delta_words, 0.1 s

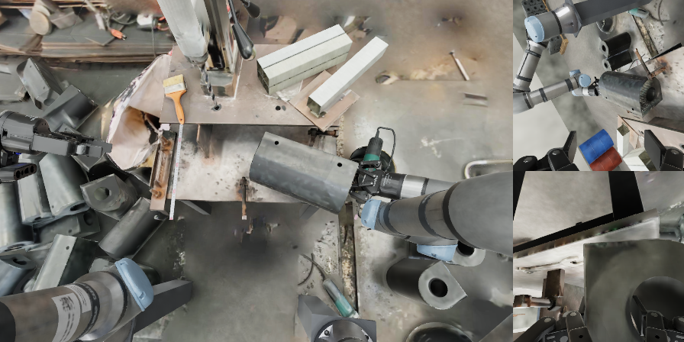R 237 802 235, -79 51 35, -44 -6 -90, 52. L -345 498 211, 91 41 -9, -32 82 47, 78. Camera 893, -5 95 31, 100 5 0

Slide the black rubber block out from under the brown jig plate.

R right 9 up 6 near 8 tipaway 1 cw 2 tipleft 1 close 43 L right 0 close 1
